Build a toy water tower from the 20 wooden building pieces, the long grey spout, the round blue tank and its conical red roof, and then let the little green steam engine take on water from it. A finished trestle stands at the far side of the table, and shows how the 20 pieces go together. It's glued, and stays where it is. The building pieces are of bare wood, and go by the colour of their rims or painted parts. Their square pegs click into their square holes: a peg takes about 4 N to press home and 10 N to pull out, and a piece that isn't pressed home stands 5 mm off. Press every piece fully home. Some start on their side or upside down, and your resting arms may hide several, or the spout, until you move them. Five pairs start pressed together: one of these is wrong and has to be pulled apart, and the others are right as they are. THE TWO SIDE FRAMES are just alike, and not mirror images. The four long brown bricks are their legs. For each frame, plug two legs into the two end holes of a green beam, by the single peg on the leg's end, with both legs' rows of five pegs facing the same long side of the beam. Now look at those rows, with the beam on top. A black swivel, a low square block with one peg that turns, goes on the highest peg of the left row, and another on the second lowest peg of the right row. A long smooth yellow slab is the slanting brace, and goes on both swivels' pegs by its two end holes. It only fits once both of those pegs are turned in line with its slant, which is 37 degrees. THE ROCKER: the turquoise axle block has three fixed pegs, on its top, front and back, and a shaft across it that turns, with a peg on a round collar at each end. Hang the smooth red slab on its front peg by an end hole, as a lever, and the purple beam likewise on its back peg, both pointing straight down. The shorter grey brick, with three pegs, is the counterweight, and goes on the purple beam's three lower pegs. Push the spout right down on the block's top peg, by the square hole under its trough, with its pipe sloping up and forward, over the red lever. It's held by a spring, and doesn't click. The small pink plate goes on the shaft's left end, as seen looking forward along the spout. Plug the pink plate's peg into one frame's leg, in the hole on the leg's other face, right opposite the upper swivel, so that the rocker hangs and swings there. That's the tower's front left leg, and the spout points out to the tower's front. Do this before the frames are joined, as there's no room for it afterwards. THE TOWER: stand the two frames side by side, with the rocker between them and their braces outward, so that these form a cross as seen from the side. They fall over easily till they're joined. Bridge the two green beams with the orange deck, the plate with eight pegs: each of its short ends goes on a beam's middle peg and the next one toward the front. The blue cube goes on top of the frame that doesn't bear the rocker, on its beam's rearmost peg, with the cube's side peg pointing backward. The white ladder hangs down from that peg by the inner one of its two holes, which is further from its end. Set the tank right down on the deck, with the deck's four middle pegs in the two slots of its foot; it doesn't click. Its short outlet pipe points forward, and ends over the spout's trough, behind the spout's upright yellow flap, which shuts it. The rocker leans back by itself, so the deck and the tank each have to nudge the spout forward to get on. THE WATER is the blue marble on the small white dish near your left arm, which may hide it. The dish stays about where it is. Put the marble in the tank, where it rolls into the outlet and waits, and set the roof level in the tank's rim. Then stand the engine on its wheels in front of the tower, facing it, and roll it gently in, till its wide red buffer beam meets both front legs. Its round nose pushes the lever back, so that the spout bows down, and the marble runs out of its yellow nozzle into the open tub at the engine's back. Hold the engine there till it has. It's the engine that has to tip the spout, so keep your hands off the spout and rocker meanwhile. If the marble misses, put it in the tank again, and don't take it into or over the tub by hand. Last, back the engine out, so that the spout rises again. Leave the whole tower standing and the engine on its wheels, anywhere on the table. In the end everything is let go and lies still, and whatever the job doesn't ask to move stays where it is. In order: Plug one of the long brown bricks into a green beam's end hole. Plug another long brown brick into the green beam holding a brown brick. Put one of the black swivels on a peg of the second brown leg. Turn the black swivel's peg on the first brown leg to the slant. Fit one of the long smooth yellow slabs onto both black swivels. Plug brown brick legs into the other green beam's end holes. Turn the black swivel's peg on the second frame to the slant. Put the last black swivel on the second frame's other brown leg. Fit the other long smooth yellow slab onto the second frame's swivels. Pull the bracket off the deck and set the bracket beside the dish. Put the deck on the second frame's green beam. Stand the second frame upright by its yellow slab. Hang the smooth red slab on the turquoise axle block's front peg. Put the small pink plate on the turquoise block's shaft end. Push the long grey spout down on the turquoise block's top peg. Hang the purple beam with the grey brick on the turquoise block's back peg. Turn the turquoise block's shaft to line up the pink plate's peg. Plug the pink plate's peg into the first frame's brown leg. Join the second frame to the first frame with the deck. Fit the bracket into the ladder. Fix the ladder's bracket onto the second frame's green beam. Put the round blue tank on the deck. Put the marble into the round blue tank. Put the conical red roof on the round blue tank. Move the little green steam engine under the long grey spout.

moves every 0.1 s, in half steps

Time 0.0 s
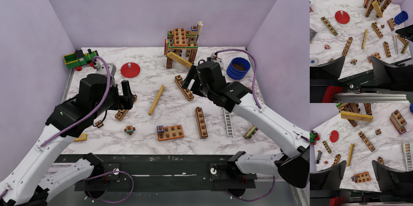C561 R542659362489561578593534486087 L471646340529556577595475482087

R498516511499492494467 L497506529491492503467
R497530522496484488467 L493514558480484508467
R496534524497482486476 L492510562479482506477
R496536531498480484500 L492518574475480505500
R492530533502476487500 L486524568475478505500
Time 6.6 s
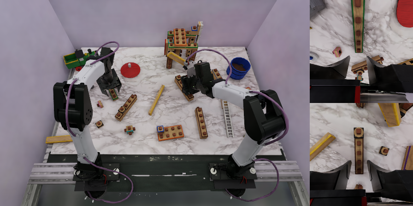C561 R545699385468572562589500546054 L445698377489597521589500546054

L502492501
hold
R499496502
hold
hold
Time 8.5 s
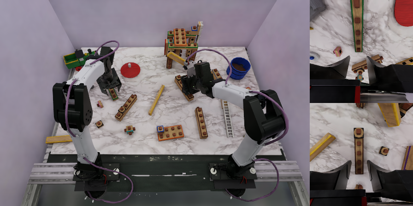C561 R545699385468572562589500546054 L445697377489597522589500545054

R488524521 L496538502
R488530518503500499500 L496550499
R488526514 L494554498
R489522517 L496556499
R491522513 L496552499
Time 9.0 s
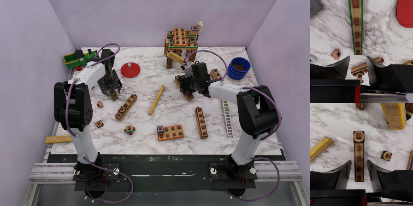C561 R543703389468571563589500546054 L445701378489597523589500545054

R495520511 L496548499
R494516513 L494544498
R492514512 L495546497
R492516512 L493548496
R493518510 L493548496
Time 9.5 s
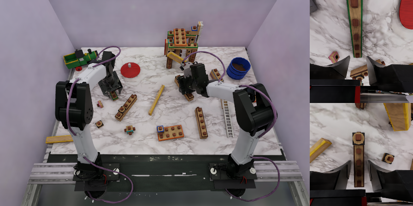C561 R542707391468571563589500546054 L445705378489597523589499545054

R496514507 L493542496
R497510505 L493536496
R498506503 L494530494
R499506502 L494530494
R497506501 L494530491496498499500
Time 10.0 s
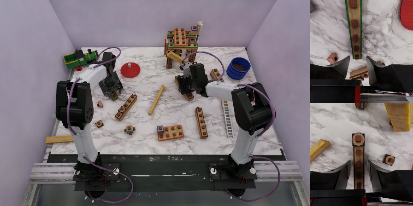C561 R542708391467570563589500546054 L445706379489597524589499545054

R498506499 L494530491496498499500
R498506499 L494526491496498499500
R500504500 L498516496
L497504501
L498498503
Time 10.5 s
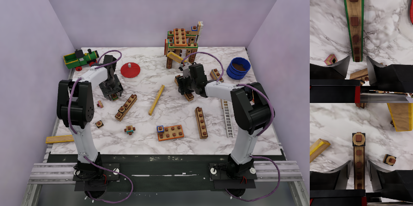C561 R541708391468571563589500546054 L445710377489597522589500545054

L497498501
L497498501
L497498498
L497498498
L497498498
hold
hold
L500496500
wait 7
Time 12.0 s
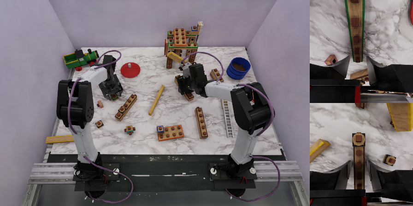C561 R541708391468571563589499546054 L445710377489597522589500545054

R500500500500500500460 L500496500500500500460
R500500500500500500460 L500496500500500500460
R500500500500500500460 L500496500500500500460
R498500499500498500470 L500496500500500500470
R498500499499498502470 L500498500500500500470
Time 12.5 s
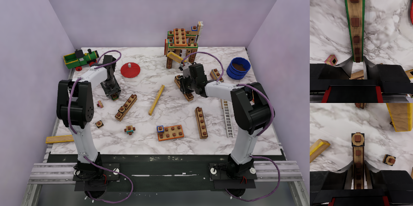C561 R541708391468571563589499546031 L445710377489597522589500545031

R498500499499498502470 L500496500500500500470
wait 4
R498480499 L500480500
R496456499 L502462501
R484436492502492504490 L510440499501502496490
R475416483507488507490 L521422502507506490490
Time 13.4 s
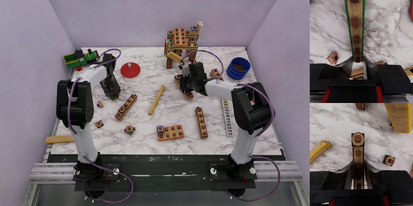C561 R541706391467572561589501547031 L445707376490598519589500545031

R455402463512478515490 L535408494509510482490
R438390452517470518490 L548404486510512473490
R422390436521462523490 L562400476510518466490
R421406421519456522490 L572400471511520462490
R426424410519454522490 L578400463510524459490
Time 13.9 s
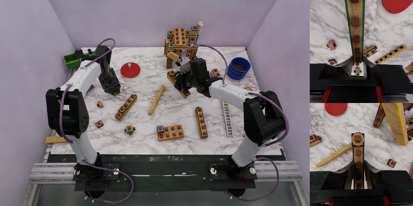C561 R529689384449562560579506561031 L452689372506597525590484541031

R427426411521452523490 L580398459512526457490
R431420409524452525490 L580396455513528456490
R431414409526452527490 L583396452514530454490
R439416411526454527490 L579402449514530457490
R447422414525458524490 L574410451512528460490
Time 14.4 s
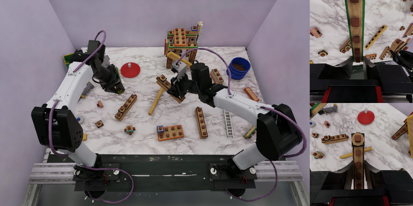C561 R518677368427549549560510580031 L462670363532590530587460529031

R458438426522462522490 L566424458512526464490
R464446424521464519490 L562428457510526466490
R467448423521464519490 L559428455512526467490
R470450422519466518490 L556428456512526467490
R472446419521464519490 L555424450514526468490
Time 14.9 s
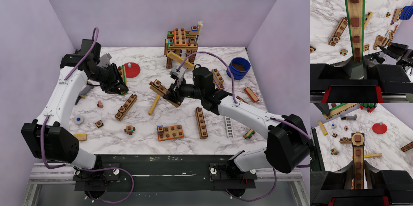C561 R512670358416539538544509589031 L469659355547583530582446519031

R474446416523464520490 L555424446513528466490
R478452418521466519490 L553428449512528467490
R480454415521464519490 L551428445512528467490
R482456418521466519490 L548432446512528467490
R487462422521468516490 L546436449513526470490
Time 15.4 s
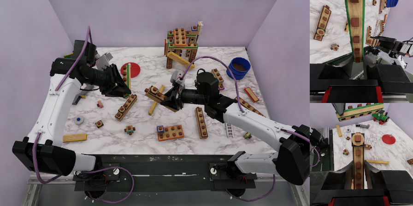C561 R508661344406526523525505597031 L475646343564572528573432507031

R492470437517474514490 L541446460512522474490
R490472446517478511490 L539460466510522478490
R489476455515482510490 L539470473506520480490
R489480455513484509490 L537478477505518482490
R492484458512484508490 L535482480506516484490
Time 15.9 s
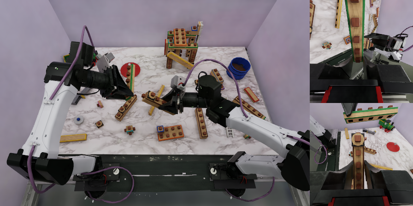C561 R505656337403520514515501599031 L479639337572565526567426499031

R496486463512488508490 L531486482506514484490
R495488468510488507490 L530490487503512485490
R495488468510490507490 L530492491503512485490
R495488468510488507490 L530492494503512485490
R496486471510490507490 L529492496504510486490
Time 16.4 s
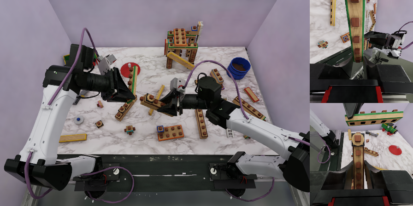C561 R503654333402518510510499600031 L481638333574562525565424496031

R499488476510492507490 L526492501503510488490
R502492479510494507490 L524494504505508489490
R502492482508494506490 L522494510505508489490
R503496485508496506490 L522496510504508491490
R503498485507496504490 L521496509504508491490
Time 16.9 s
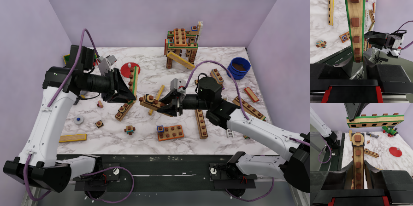C561 R503653332402516509509498600031 L481637332575561524564423495031

R503498485507496504490 L521496509504508491490
R502498487506496502490 L518498509503506492490
R501496491506496502490 L512500511502504494490
L506502509
L503504507
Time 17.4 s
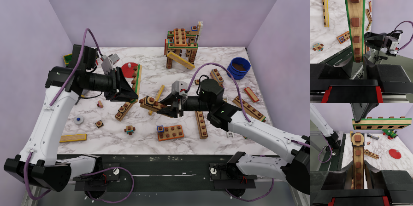C561 R503653330401514507506495600031 L484636333579557523560421492031

R502504501 L501504503
R502504501
hold
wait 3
R500500500 L503504495499500497490
L507506493499500494490
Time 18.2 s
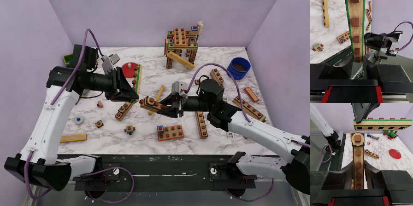C561 R503653330401515507506494600031 L484637334579557523560420492031

L510508492
L512500493
L512494496507502497490
L511492498507500497490
L511496498506500499490
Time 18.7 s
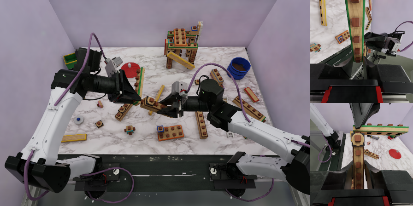C561 R503653330401515507506494600031 L486640333580556521559419494031

L508498498
L506496499
L503496499
R500494500 L500496500
R500494500 L497496501
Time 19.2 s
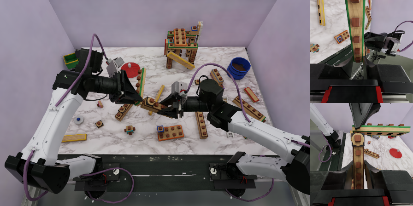C561 R504653330401515507506495600031 L487640333580556520558419494031

R500494500 L497496501506498502490
R500494500 L497496501
R500496500
hold
hold
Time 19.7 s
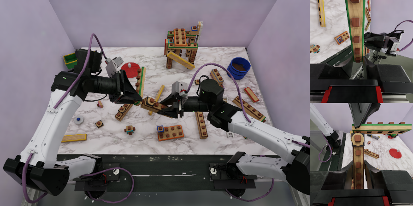C561 R504653330401515507506495600031 L487639332580555522558419492031

hold
hold
hold
hold
R497478505507502507490 L503508495496502499490
R496462509512502511490 L504512491492502502490
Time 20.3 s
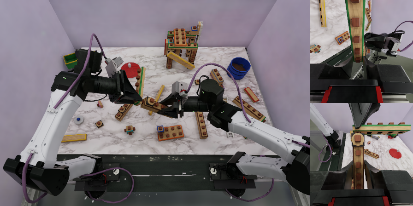C561 R504653330401515507506495600031 L487639333580556523559419492031

R495458511513502513490 L505514489490502501490
R497456515513504513490 L503514488490502501490
R498454521513506513490 L499514487488502499490
R498454521516508513490 L497514486487500501490
R499452523516508513490 L496514485487502501490
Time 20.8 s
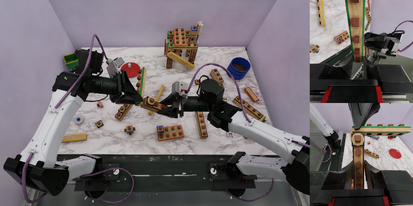C561 R504653330401515507506495600031 L488639332580555522558419493031

R499452523516508513490 L495516482484502502490
R499450526514510514490 L495516482484502502490
R497452519514506514490 L496516485487502501490
R496456514514504512490 L496514488489500502490
R494458508514500512490 L497512491490500501490
R494460506512500511490 L496512492492500502490
R494464501511498509490 L495510497494500501490
R494468498511496509490 L496508499
R494468498511496509490 L496508499
R494468498511496509490 L496508499
R494468498511496509490 L496508499
R496468499509496508490 L497508498
R496468499509496508490 L497508498
R496468499509496508490 L498508499
R496470499509496508490 L498508499
R496470499509498508490 L498508499
R496470499509498508490 L496508499
R496472499509498508490 L497508501
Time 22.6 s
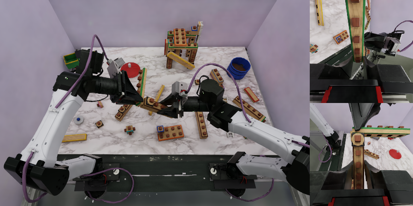C561 R503653330401515506506494600031 L488640332581555520557418494031

R494472501509498508490 L496506499
R494472501509498508490 L497506501
R496474502507498507490 L496506502
R496474502507500507490 L496506502
R496474502507500507490 L496506502
R493458500513498513490 L502512497
R489440498518496517490 L509518494498500506490
R486422496523494523490 L510526492496500502490
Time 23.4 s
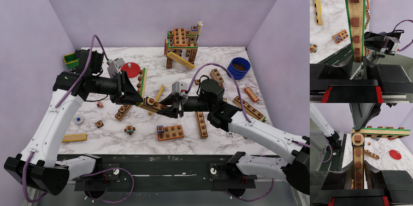C561 R503652330401513506505494600031 L488639332582554520556418493031

R484404492529492529490 L509534494491500499490
R486412493526492527490 L510536492492496502490
R487418494525494524490 L511534491493494507490
R487418494525494524490 L513530492494496513490
R488418497525496524490 L515530496492500519490
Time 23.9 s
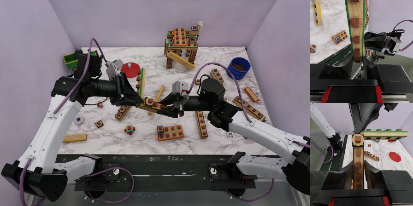C561 R503650329401512504503493600031 L488639331582553523555417493031

R488420499525498524490 L513528502489506517490
R487424501523498523490 L511528505487510516490
R486428500522498522490 L509534504484512509490
R486432496522496522490 L507540497483510501490
R484432492522492522490 L507540490486504503490
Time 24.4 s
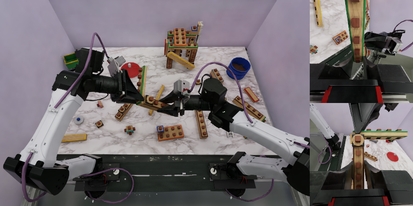C561 R503649330401511506506491599031 L489638332582554520556418491031

R483432489522492522490 L507540486489498505490
R489460495513496513490 L504532491493496507490
R494486501504500505490 L501528498493494507490
R497500505502502501490 L501524503496496507490
R501518506496504495490 L501520506498496506490
R506532506491506492490 L500516507498494506490
R508544506489506488490 L498512506501494506490
R510554507486508486490 L497510508501494506490
R511560505483508482490 L497508508502494504490
R513566506482508481490 L496508509504494505490
R514570507480508480490 L496506509504494505490
R513570506480508480490 L496506509504494505490
R513570506480508480490 L497506508504494505490
R512564503482508481490 L499508509504494505490
R509560504482506483490 L500508507502496504490
R506554502486506486490 L501510506501496506490
R507552500486504486490 L501510506501496506490
R506552502486504486490 L501510506501496506490
